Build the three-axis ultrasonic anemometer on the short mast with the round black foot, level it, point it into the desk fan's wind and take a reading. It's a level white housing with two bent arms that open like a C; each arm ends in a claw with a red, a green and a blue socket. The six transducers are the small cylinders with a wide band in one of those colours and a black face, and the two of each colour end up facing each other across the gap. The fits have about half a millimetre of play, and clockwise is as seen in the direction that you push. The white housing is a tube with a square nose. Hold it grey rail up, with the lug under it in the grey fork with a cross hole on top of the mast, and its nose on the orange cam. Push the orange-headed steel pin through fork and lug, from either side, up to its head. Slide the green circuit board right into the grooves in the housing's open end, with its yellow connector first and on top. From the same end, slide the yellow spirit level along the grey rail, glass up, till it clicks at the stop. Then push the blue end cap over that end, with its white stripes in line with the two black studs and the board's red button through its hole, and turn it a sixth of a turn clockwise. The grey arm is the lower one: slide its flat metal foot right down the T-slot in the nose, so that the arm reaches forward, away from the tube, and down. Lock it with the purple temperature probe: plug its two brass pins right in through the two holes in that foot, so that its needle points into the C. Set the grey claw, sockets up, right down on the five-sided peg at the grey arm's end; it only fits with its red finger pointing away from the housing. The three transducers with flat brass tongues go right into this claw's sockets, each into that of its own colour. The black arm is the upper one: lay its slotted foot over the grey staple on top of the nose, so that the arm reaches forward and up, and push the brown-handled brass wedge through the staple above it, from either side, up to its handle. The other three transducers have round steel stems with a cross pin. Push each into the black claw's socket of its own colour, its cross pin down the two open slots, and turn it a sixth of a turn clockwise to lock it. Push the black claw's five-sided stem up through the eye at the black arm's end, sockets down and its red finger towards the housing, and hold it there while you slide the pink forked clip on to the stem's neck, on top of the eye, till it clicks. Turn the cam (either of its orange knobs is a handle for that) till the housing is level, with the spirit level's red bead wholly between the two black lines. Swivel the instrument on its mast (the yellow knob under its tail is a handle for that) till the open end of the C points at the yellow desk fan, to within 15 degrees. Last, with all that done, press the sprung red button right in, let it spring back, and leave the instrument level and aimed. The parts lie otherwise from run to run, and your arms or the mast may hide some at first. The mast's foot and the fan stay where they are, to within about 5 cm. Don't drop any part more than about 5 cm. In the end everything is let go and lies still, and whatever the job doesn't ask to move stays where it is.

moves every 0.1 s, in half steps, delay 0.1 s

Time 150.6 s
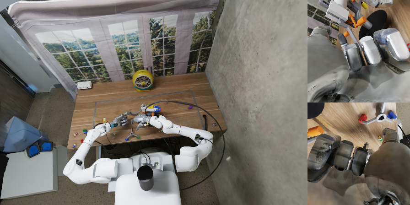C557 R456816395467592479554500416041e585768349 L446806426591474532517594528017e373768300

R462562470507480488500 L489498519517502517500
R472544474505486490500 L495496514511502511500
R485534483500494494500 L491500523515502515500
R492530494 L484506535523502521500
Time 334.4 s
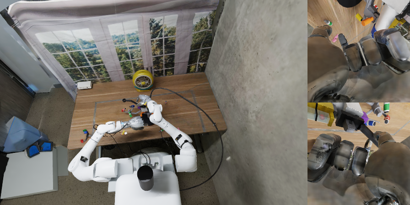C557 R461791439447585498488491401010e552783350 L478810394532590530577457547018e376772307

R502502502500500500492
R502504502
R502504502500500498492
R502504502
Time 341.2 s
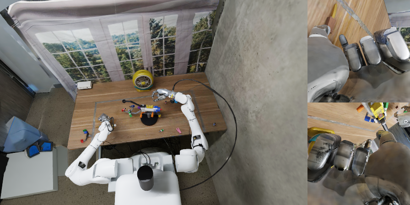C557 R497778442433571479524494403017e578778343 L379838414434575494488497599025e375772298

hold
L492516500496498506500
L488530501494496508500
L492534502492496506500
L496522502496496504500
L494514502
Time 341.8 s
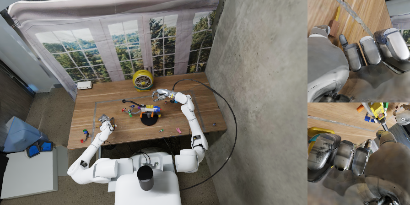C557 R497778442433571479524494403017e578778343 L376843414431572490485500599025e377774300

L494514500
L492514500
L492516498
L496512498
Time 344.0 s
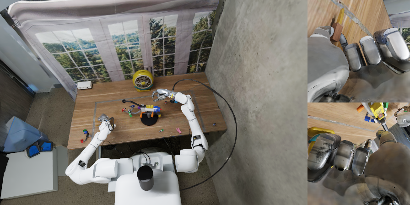C557 R497778442433571479524494403018e578778343 L378837413431572494492500600013e374770299

L570426494504540500490
L569430492504540502490
L573436492504542502490
L571440490504542500490
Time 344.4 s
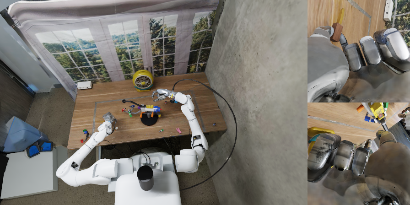C557 R497778442433571479524494403018e578778343 L393824412433572515520498598013e367759295

L569444490502540500490e491478477
L565452490502538502490e501500480
L564456494504536500490
L544466499504524500490
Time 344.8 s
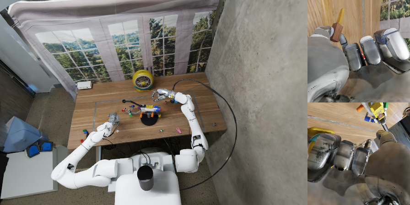C557 R497778442433571479524494403018e578778343 L407815410440572534546496589013e365753292

L544470495502524500490e502506494
L557468493502532498490e504512496
L546470499504524498490
L542468503504524500490
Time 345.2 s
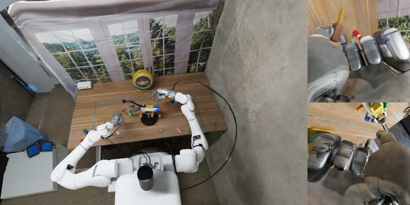C557 R497778442433571479524494403018e578778343 L417810409448572546562495578013e365753291

L558470498504532500490
L544474499504524500490e504510508
L542476499504524500490e505518512
L558474502504532498490
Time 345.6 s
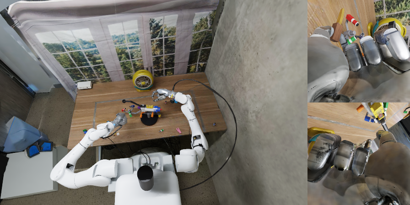C557 R497778442433571479524494403018e578778343 L427805408457571556575494566013e364752293

L544478503502524500490
L542482503502524500490
L558480502504532500490e506512534
L542484503502524500490e510524527
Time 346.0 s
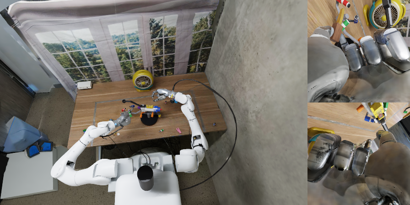C557 R497778442433571479524494403018e578778343 L437802407470571564587493549013e364751297

L546480507502524498490
L560478508504532498490
L544484505504524500490
L544486509504524500490
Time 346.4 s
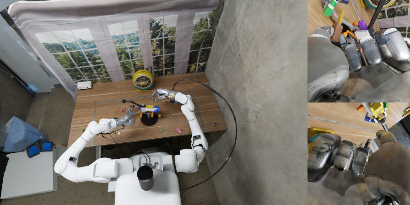C557 R497778442433571479524494403018e578778343 L448799407483570569594491532013e366754304

L560484510502532500490e518520559
L548486507502524498490e517518547
L549480513504524498490
L557484514502530500490
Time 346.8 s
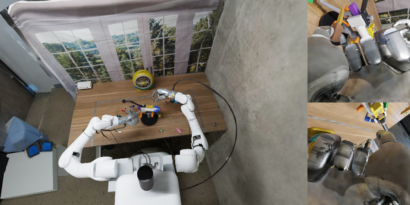C557 R496778442433571479524494403018e578778343 L457798408496569572599491514013e368756313

L550486509502524498490
L543484515502520498490
L539490512502520500490
L541488511502520498490
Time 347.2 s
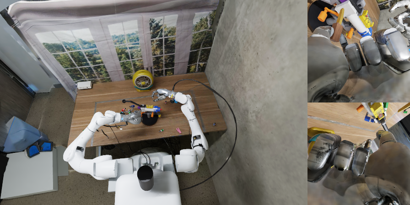C557 R496778442433571479524494403018e578778343 L466796410508568573600491498013e372758322

L533490510502518498490
L522494507500510500490
L509496511
L505496516e499486516
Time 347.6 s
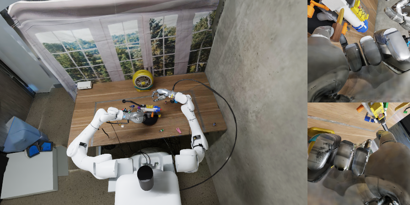C557 R496778442433571479524494403018e578778343 L472795411515568572599490488013e375758329

L501498518e499484514
L499498518
L499498518
L503496518
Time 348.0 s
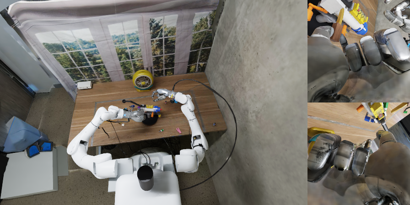C557 R496778442433571479524494403018e578778343 L472795414515568572599490488013e375756331

L503496512
L502498506
hold
hold
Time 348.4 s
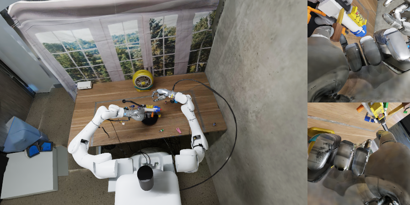C557 R496778442433571479524494403018e578778343 L473795416515568572599490488013e376756332

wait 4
L498500502504502496490
L500502502508502494490
L498504502506500496490
L500504500
L500500504
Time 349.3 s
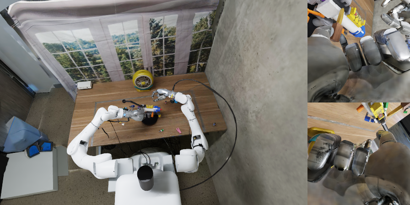C557 R496778442433571479524494403018e578778343 L473795417517565574598488487013e375757330

L502500504
L502500506
L502498504
L500498504
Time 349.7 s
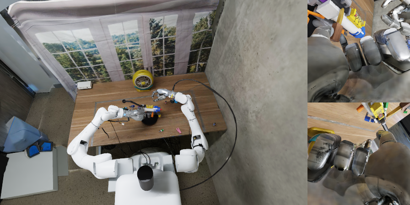C557 R496778442433571479524494403018e578778343 L472795418517564574598488487013e375757331

L502500504
L502500504
L502500504
hold
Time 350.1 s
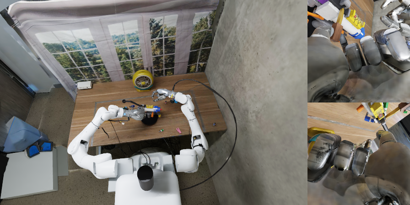C557 R496778442433571479524494403018e578778343 L473795419517564575598488487013e375757331

L500500504
hold
L500500504
L502502504
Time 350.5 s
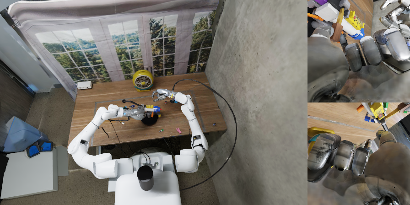C557 R496778442433571479524494403018e578778343 L473795419518564575598488487013e376757332

hold
L502502502
L500502502
L500502504
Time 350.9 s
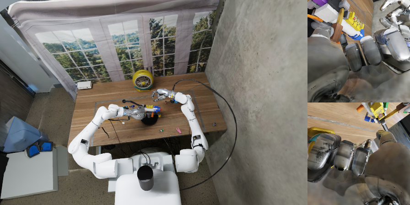C557 R496778442433571479524494403018e578778343 L473795420518564575598488487013e376757332

hold
L500500502
L502500502
L502502508
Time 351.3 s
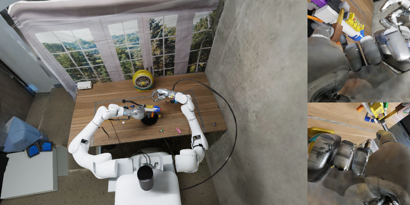C557 R496778442433571479524494403018e578778343 L473795421517564575598488487013e376757333

L503502512
L501502512
L501502512
L503502514
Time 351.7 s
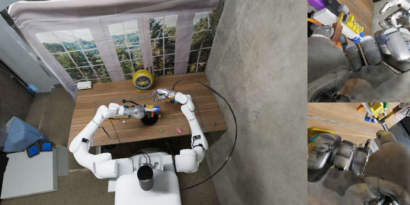C557 R496778442433571479524494403018e578778343 L473795423518564575598488487013e377757334

L503502514
L501502512
L501502514
L501502514
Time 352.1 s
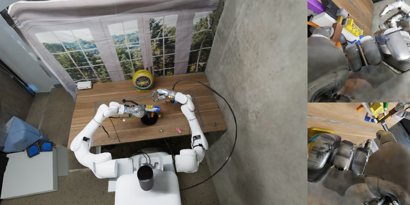C557 R496778442433571479524494403018e578778343 L474795426518564575598488487013e379757336

L501502510
L502502506
L500502506
L500502504
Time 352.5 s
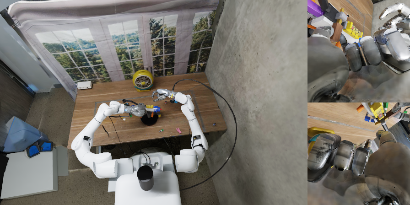C557 R496778442433571479524494403018e578778343 L474795427518564575598488487013e380757338

L500502504
L500502504
L500502504
L500502504
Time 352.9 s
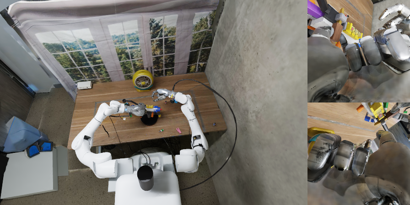C557 R496778442433571479524494403018e578778343 L474795428518564574598488487013e380757338

L500502504
L500502504
L500502504
L500502504
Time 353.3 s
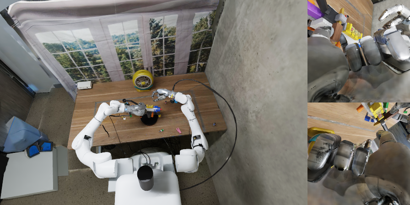C557 R496778442433571479524494403018e578778343 L474795429518564574598488487013e380757339

hold
hold
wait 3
L500502502500500500514
L500502502500500500511
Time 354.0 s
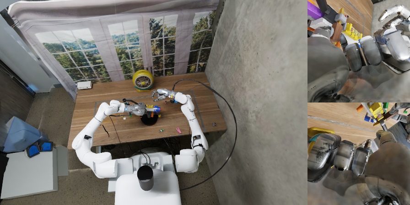C557 R496778442433571479524494403018e578778343 L474795429518564574598488487013e380757339

L500502502500500500508
hold
hold
hold
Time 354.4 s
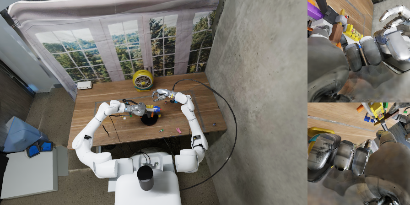C557 R496778442433571479524494403018e578778343 L474796429518564574598488487019e380757339

L497490490
L495482478
L490472467
L488468463
L462484466502490498500
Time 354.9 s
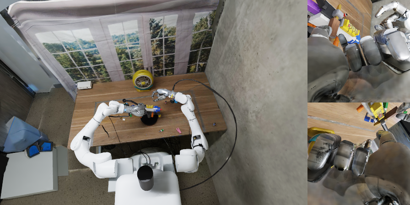C557 R496778442433571479524494403018e578778343 L474791425518565574598488487019e378756336

L440502470504480496500
L424520467504476496500
L448518473502484496500
L446520473500482498500
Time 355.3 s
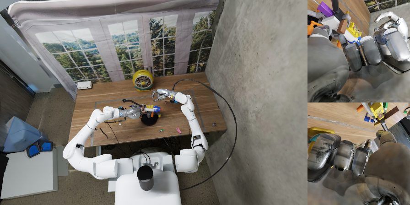C557 R496778442433571479524494403018e578778343 L464790419511562578599485498019e370754322

L438518472500478496500
L426522469502474496500
L451520475500484498500
L452524471498484500500e498512436
